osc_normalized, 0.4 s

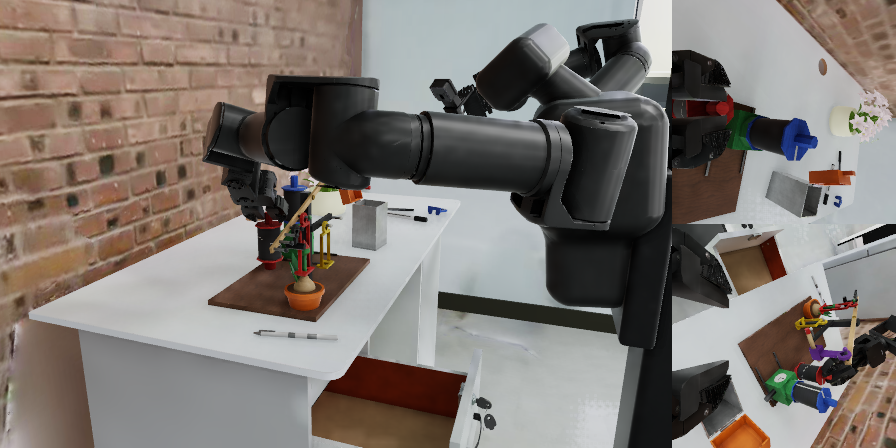R 320 -279 192, 39 68 -62, 87 -50 0, 60. L 586 -48 129, 20 -77 -61, -97 -25 1, 16. Camera 55 958 423, 34 -90 -27, -94 -35 0

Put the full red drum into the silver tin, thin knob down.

[0.000, 0.000, 0.000, 0.000, 0.000, 0.000, -0.46, 0.002, 0.001, 0.109, 0.000, 0.000, 0.000, 1.00]
